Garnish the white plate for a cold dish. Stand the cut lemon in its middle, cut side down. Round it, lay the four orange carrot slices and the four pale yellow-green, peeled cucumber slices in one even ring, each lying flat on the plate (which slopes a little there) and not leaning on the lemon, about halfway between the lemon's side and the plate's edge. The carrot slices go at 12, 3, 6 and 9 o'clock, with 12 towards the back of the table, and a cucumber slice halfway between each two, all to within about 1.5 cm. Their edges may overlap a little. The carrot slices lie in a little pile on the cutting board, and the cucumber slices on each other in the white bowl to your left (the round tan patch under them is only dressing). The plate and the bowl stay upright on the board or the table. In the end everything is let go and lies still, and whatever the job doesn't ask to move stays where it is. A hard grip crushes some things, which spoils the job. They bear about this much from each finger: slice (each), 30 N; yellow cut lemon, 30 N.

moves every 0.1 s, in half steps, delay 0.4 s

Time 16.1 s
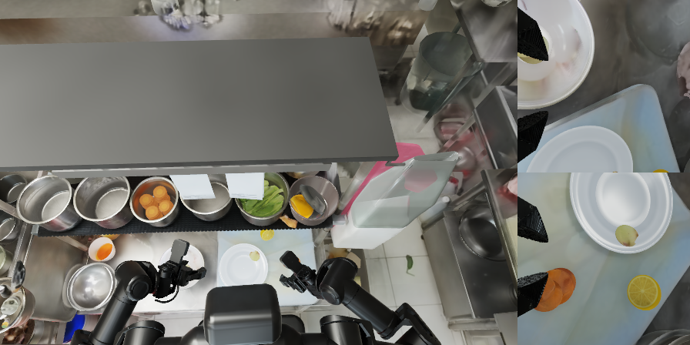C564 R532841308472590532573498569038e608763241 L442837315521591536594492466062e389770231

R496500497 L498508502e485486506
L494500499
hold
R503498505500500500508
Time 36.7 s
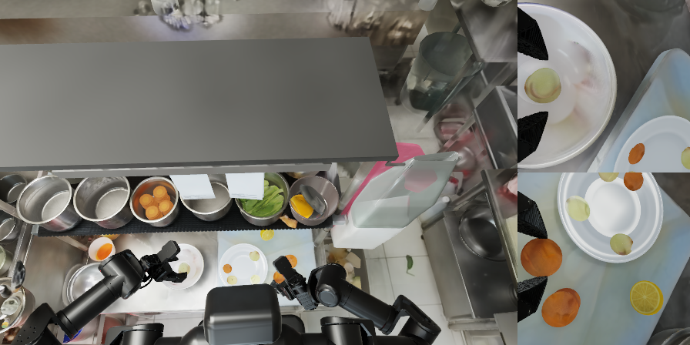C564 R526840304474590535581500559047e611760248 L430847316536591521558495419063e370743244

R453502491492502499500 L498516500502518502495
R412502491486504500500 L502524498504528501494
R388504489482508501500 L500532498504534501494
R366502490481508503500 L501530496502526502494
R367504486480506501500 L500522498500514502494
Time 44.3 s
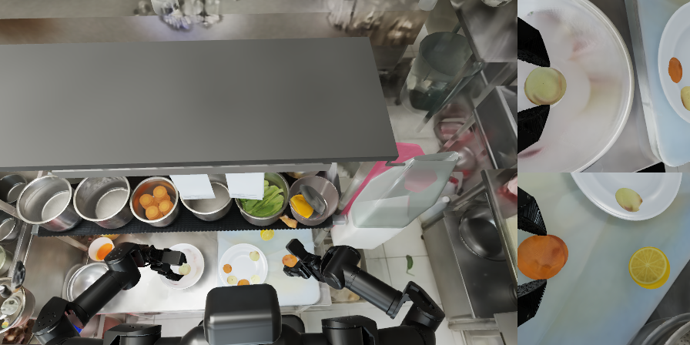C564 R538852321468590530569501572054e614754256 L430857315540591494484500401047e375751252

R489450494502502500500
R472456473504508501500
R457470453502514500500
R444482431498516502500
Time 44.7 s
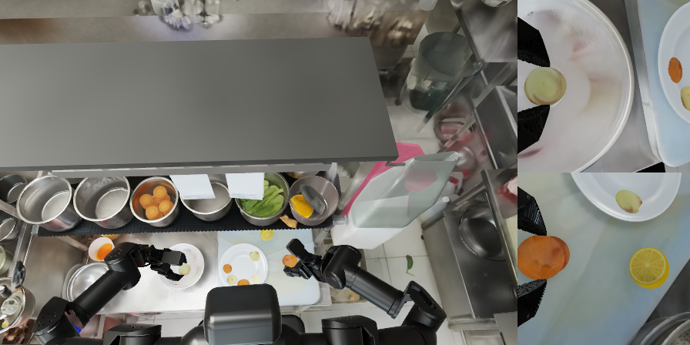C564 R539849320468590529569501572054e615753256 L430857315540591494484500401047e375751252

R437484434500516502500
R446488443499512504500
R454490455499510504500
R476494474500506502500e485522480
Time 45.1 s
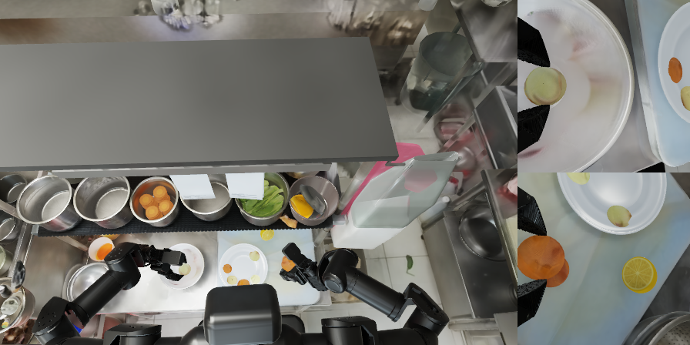C564 R534842315472590534575499566054e615754254 L430857315540591494484500401047e375751252

R482498485e492514487
R496498499
R496498499
R496498501
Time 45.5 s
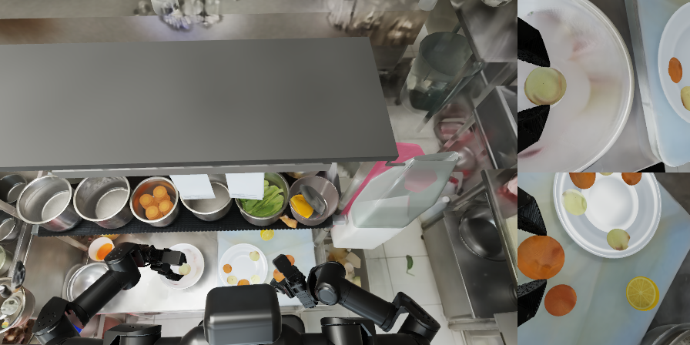C564 R526840305475590536581498559054e611760249 L430857315540591494484500401047e375751252

R496498501
R498498502
hold
hold
R491500507
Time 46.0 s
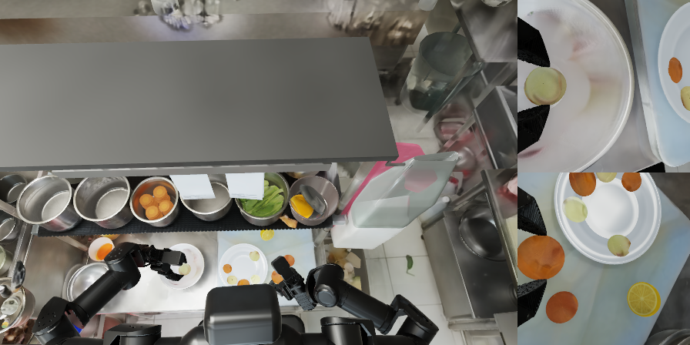C564 R525840304475590536581499559054e610761248 L430857315540591494484500401047e375751252

R481500515504502501500 L500500498
R468502525508502501500 L500498498
R459504530508502501500
R445504540510504502500
R438504549512506502500 L500496500
R432504546512504502500 L500486500500498500500
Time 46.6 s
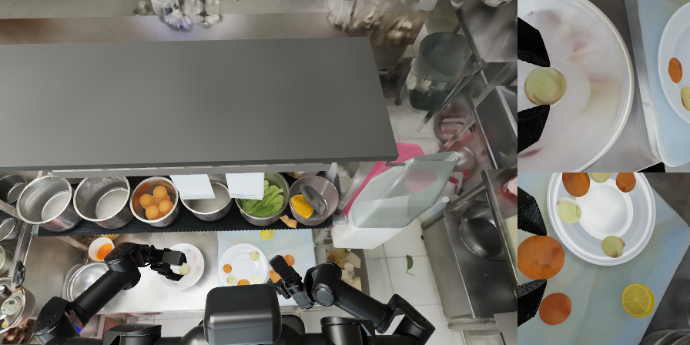C564 R522840307474589538581498559054e608764249 L431857315540591494485500401047e375751252

R432504548512504502500 L500474500500496500500
R432504548512504502500 L499456504500480500500
R434504549512504502500 L499444504502466500500
R436504547512504502500 L503440505502462500500
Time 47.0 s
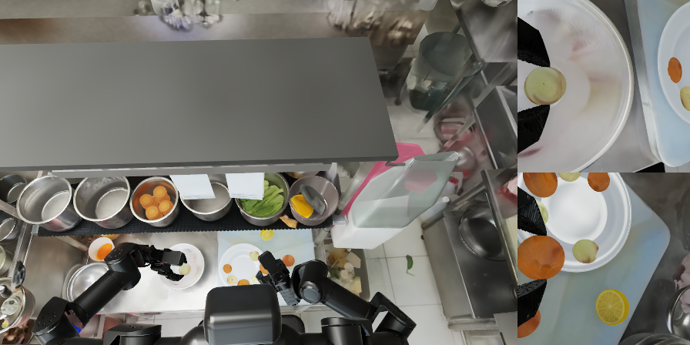C564 R512841315475585546583494556054e598772252 L431856314540591494485500401047e374750251

R439504545512504502500e437526513 L510442503500460500500
R450512533510502502500e450520507 L520450513500460500500
R461522520506502503500 L528458518502462500500
R480528509 L540468526502460498500
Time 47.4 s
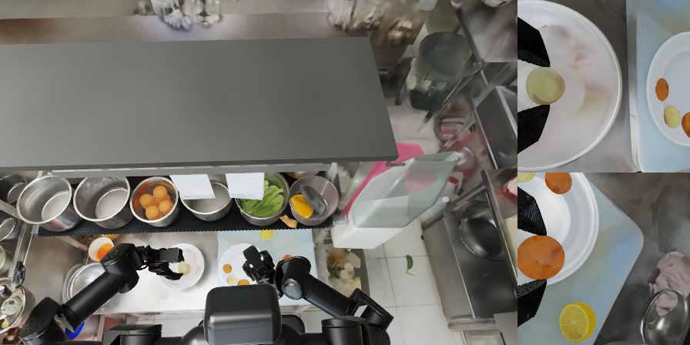C564 R500842325476581554584490553054e587779256 L431848315541591502504500400047e371744249

R491528505 L552474532502460498500
R498524502 L550480532502468498500e536576505
R498520500 L544480531502474498500e540574504
R498510500 L526488518502486498500
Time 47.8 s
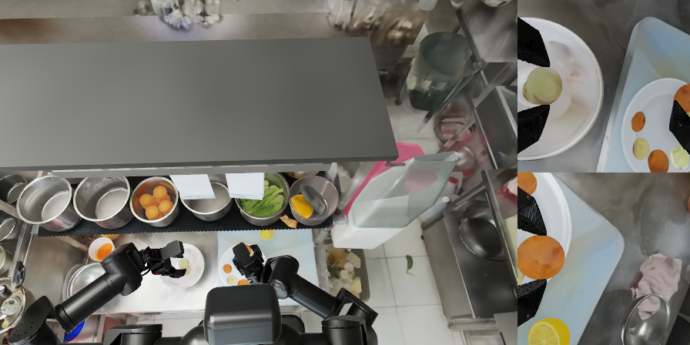C564 R491844331477577560586487550054e578782257 L434839318538592514534500406047e369741247

R500504500 L515492508
L501496506
L501496506
L501496506
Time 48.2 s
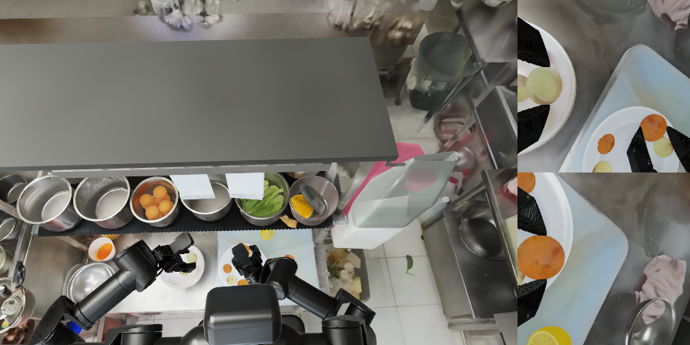C564 R490848332477577560586487550054e577783258 L442837322533592522554500416047e375753248

L501496504
L502498502
hold
hold
hold
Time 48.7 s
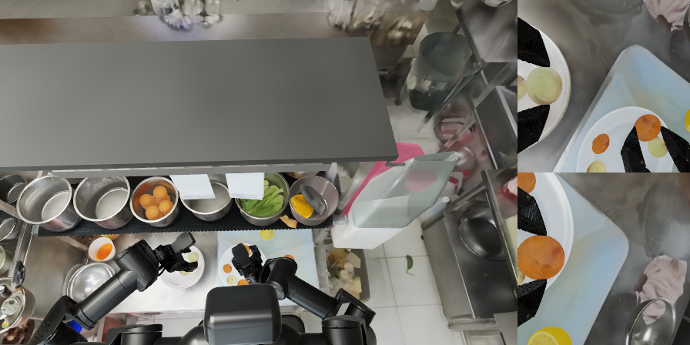C564 R490848332477577560586487550054e577783258 L442836323534591522554501416047e376754249

hold
R500502498500500500514
R500502498500500500511
R500502500500500500509
R502502500
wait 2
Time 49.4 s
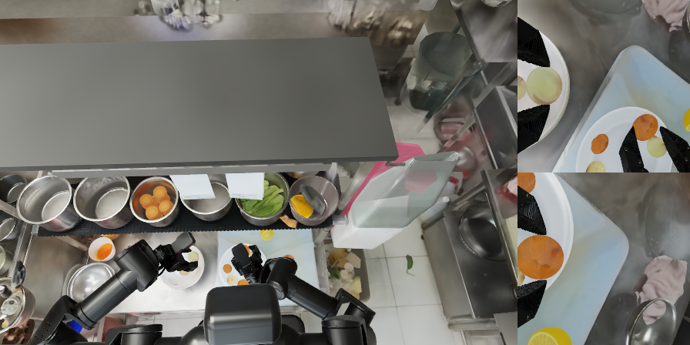C564 R490849332476577560586487550059e577783258 L443836323534591523554501416047e376754249

R502484498
R502466498
R531456495496500499500
R560456491490500500500
R597476490488502498500
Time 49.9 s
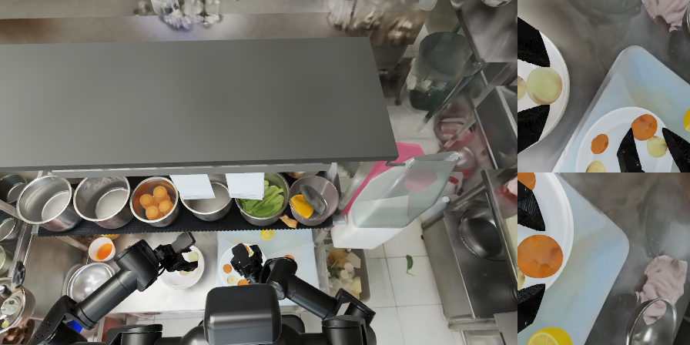C564 R490848332477577560586487550064e578782258 L443836323534591523554501416047e376754249

R613494487486502498500
R623508478482500497500
R622506480484500498500e577452471
R620506482484502496500e571450470
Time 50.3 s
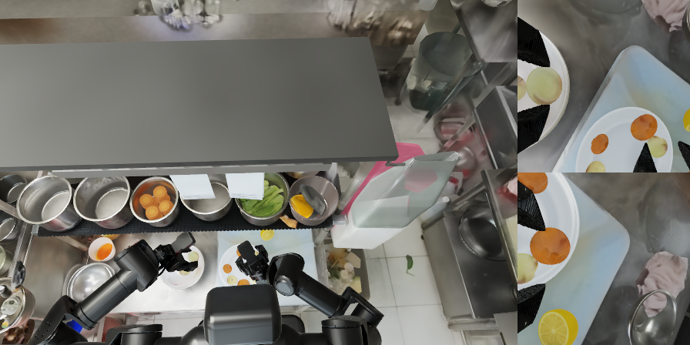C564 R498841329476580555585490551064e583780257 L443836323534591523554501416047e376754249

R612506479484502498500
R589504485488500498500
R570502490492500497500
R533500493
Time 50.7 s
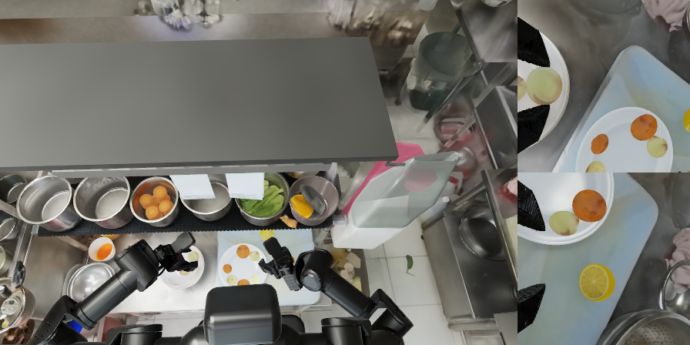C564 R520842325476586545585496552064e599771253 L443836323534591523554501416047e376754249

R512500498
hold
hold
hold
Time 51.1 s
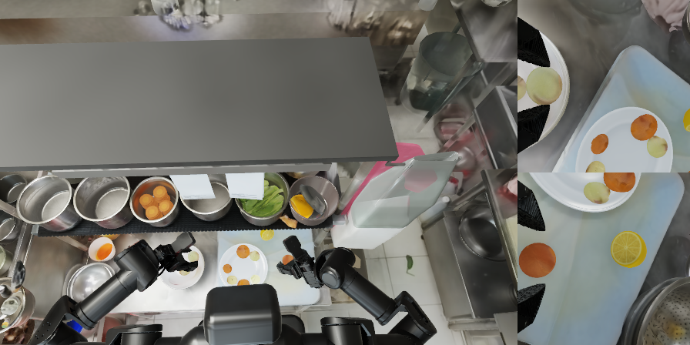C564 R536843323477590538585500552064e609762250 L443836323534591523554501416047e376754249

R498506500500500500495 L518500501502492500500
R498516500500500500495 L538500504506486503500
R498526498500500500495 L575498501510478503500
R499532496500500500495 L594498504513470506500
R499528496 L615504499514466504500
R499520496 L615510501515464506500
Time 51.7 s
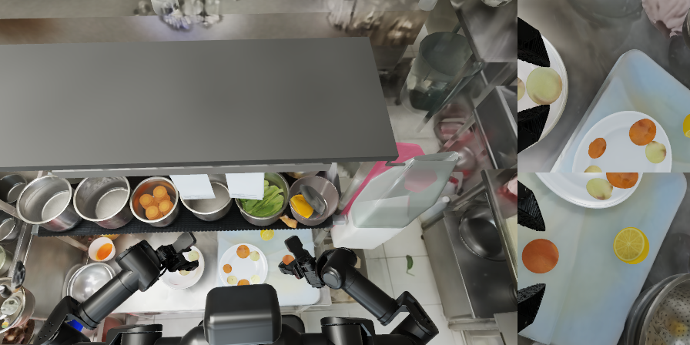C564 R537843323477590538585499552064e610762250 L443836324532591525557502418047e377756249

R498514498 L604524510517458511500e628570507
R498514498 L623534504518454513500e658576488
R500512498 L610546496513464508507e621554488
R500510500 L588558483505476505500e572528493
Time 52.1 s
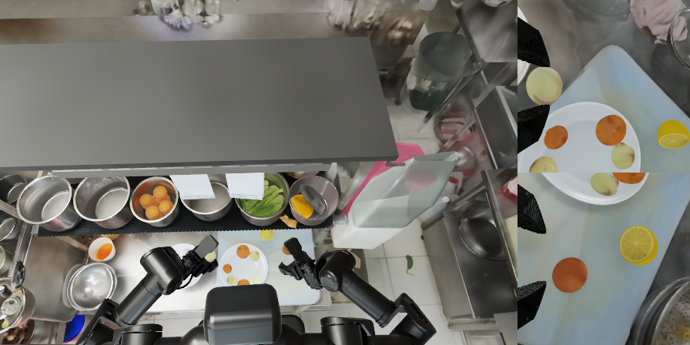C564 R537848322477589539585499552058e609763249 L460837325521590539572513432047e398777249

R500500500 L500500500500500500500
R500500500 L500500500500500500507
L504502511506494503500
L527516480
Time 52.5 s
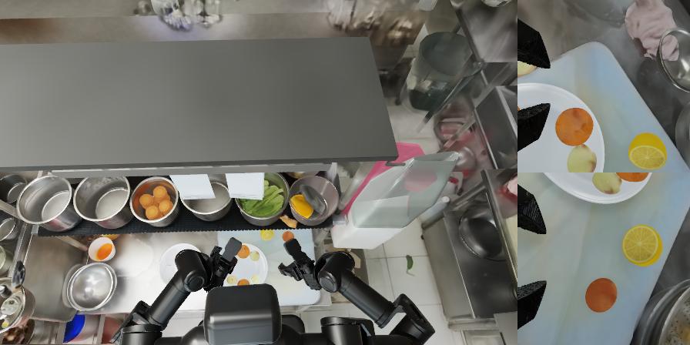C564 R537850322477589539585499552058e608763249 L476843328505585552585524453044e416786249

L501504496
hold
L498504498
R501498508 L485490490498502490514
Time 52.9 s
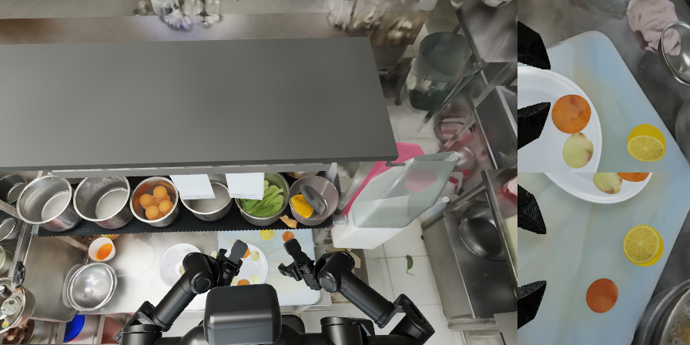C564 R537851322477590538585499552058e608763249 L479844327504585553586524454041e417786249

R501496518504502503500 L472474484499502482500
R501490533506504503500 L441454479500504472509
R504488539506504503500 L432444467498506459500e334404445
R502482553507506505504 L404448463502506474507e342380436
R503478563511506506500 L400460452505506491507
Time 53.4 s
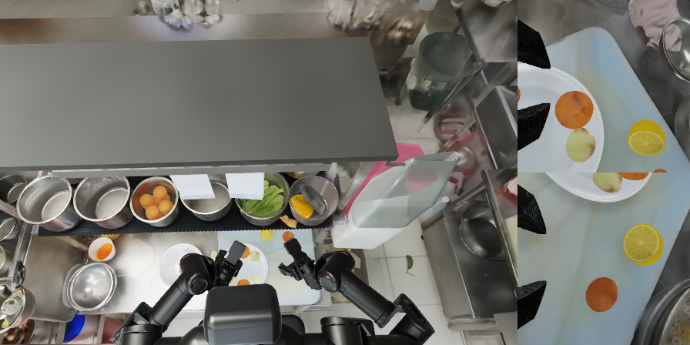C564 R537850323477589539585499552058e608763249 L478842326509585551586519453047e412784247

R504478567511506506506 L402472443505506497510
R504478565511506506505 L402482437502506498507
R503480559509506505505 L401488434502508500510
R501482549507506505500 L404490429500508502507
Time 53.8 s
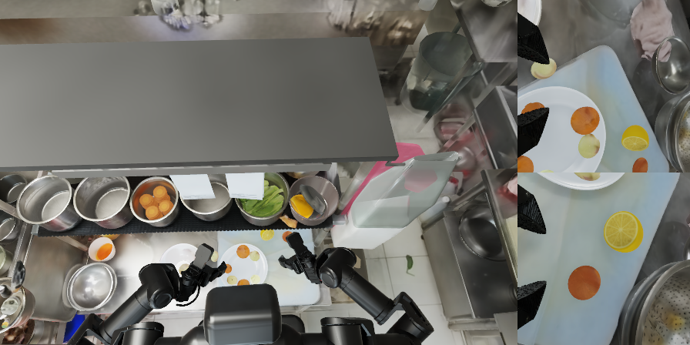C564 R537848331476587544587500549059e607764251 L464832320530580552586500450055e385765237

R501486536506504503500 L417488435500508500507e513432377
R500488528506504503500 L418488441500506500505e528448371
R500494516 L441498461
R501498506 L478502485
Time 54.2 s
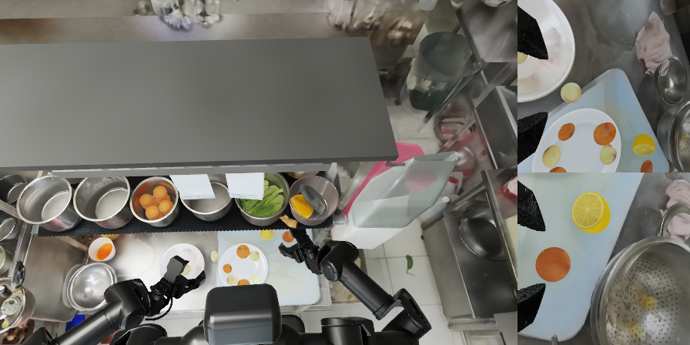C564 R538845343474583550589500546064e606764253 L447827312534577554585500447066e369738226

hold
hold
hold
hold
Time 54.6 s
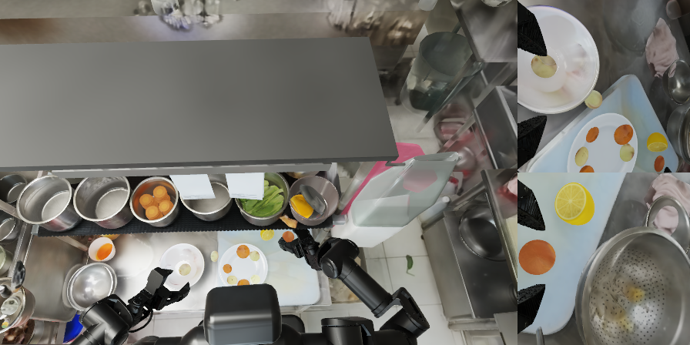C564 R538843347474581553590500544065e606765254 L435825303536577553583500444071e371729209

R500514502500500500495
R500530502500500500495
R497536495498500500495
R497530495498500500494
R496522497500498500495
R498518500
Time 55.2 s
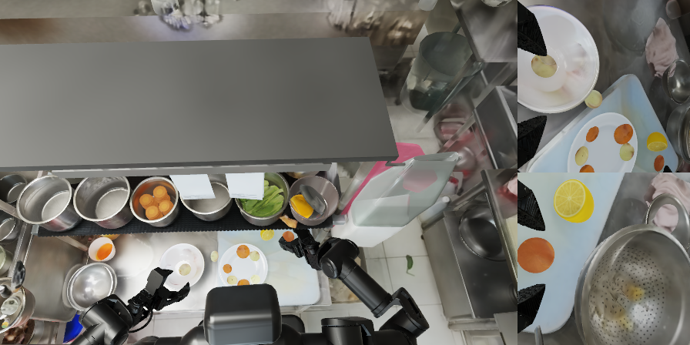C564 R538844348474580554590500544064e605765254 L435825303536577553583500444072e371729209

R498514498
R496510499
R496506499
hold
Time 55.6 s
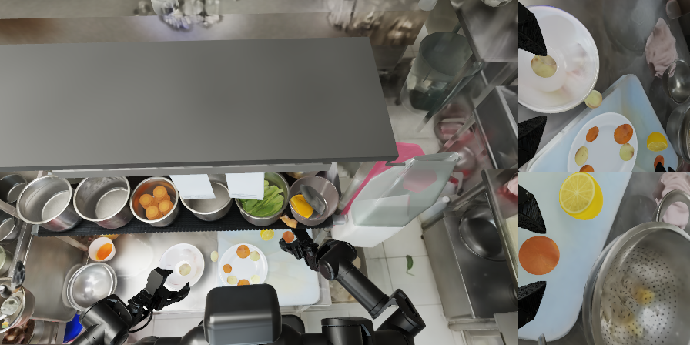C564 R538850348474581553590500544058e604767254 L435825303536577553583500444072e371729209

hold
hold
R496498501500500500495
R494498501500500500495
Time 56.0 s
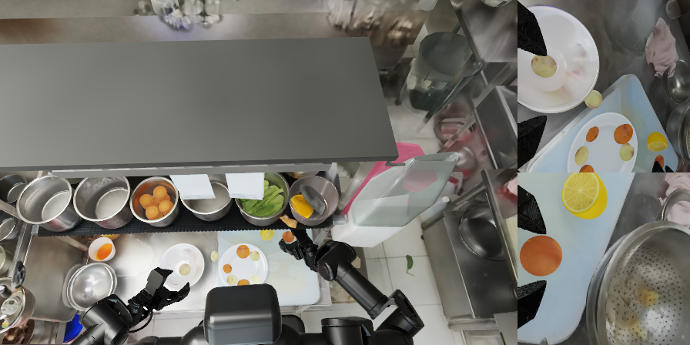C564 R538852347474581553590500544057e603767254 L435825303536577553583500444072e371729209

R496500501500500500492
R498500500500500500492
R500500498498500500492
R500502498498500500492
R502502498500500500494
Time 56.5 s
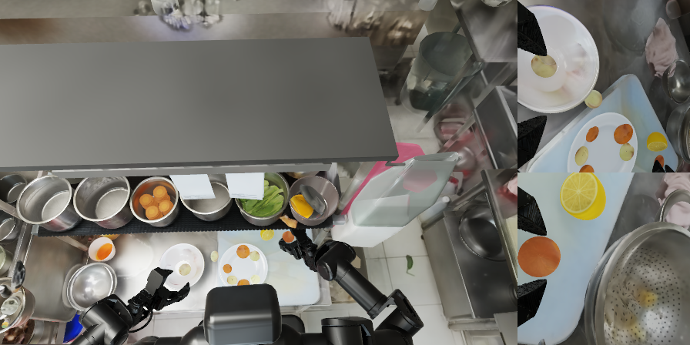C564 R537852348474581553590500544053e603767254 L435825303536577553583500444072e371729209

R502502498500500500495
R501502496498500500495
R501502496498500500506
R503492496
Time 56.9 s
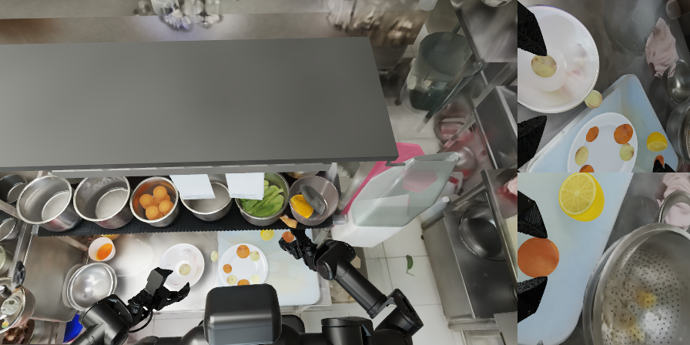C564 R537851348474581553590500544048e603768255 L435825303536577553583500444072e371729209

R505482497
R500466498
R494452501
R472452488
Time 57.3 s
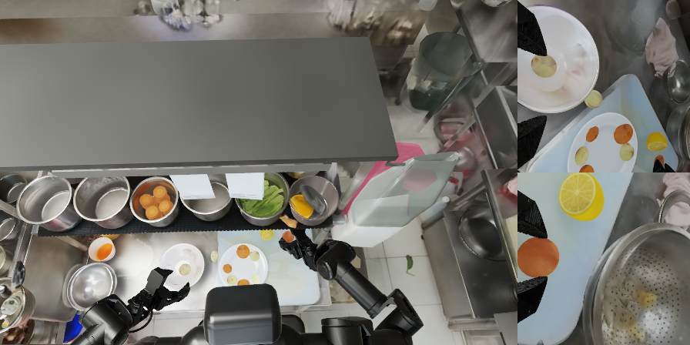C564 R537851348474581553590500544048e603767255 L435825303536577553583500444072e371729209

R453458477
R448470472
R457478479
R477488492
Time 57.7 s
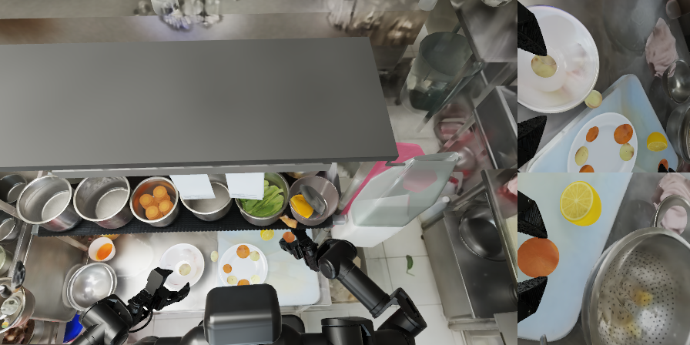C564 R537846346475582552590500544048e604766254 L435825303536577553583500444072e371729209

R488492498
R496494501
R496494501
R495496503
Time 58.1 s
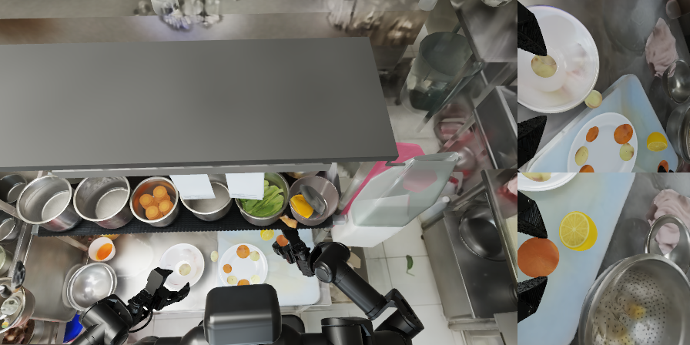C564 R530841341475581552590500544048e603768253 L435825303536577553583500444072e371729209

R495494503
R498496502
R500496502
hold
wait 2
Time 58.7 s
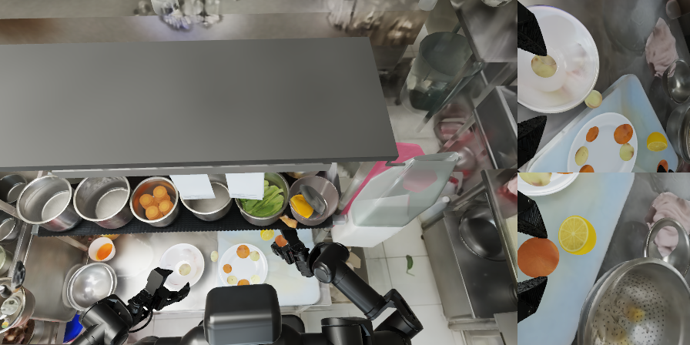C564 R529841341474581552590500544048e602768253 L435825303536577553583500444072e371729209

R486502484501498496500
R471504467502498490500
R441506436500494484500
R424508418499490480500
R409506407497488479500
R407506407499490480500
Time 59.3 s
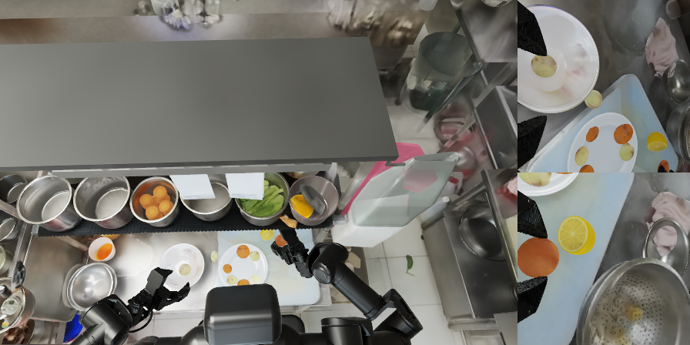C564 R528840340476581553590497544048e601770253 L435825303536577553583500444072e371729209

R424518430498492488500
R445534449497492493500
R481538479
R490532488
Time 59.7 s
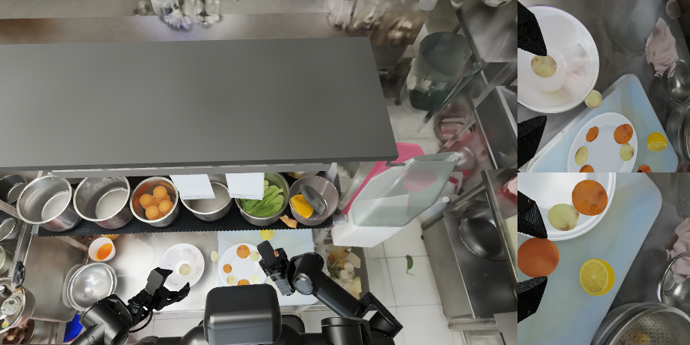C564 R516842325488584553586482548048e591777252 L435825303536577553583500444072e371729209

R498520498
R502508498
hold
hold
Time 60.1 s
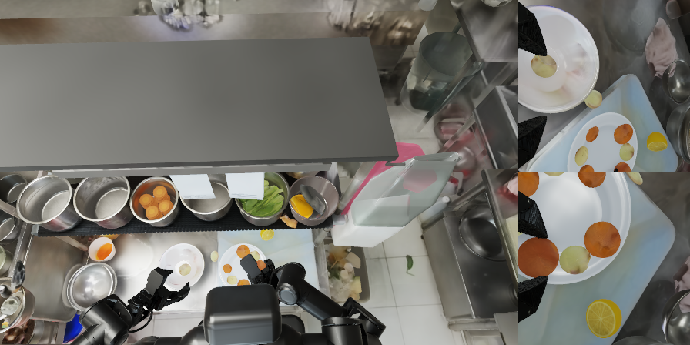C564 R507847316490585552583478552048e582782250 L435825303536577553583500444072e371729209

hold
hold
R500502500500500500514
R500502500500500500513
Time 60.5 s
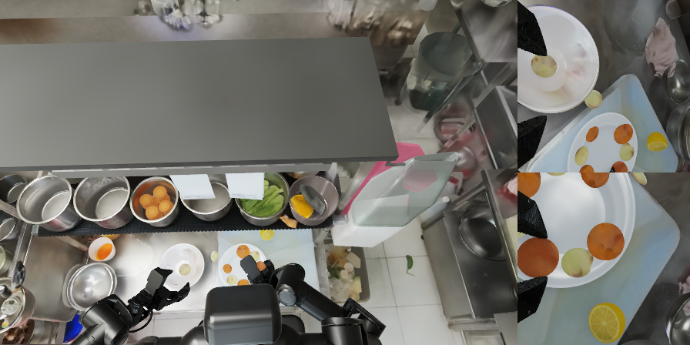C564 R507849316490585551583478552048e582782250 L435825303536577553583500444072e371729209

R500502500500500500510
hold
hold
hold
R502484500
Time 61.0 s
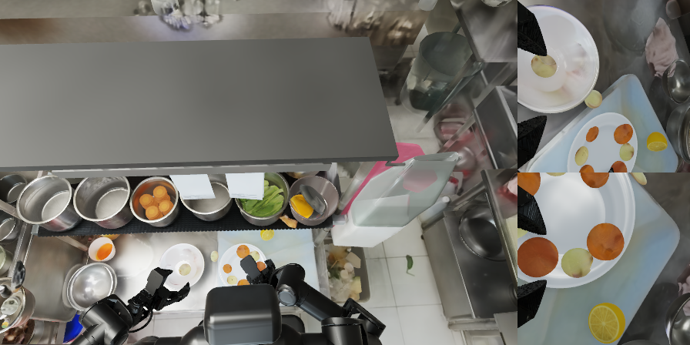C564 R507849316490585551583478552057e582782250 L435825303536577553583500444072e371729209

R502466500
R521448505501504506500
R542442506502508510500
R577456510504510513509
R592472508504512517509
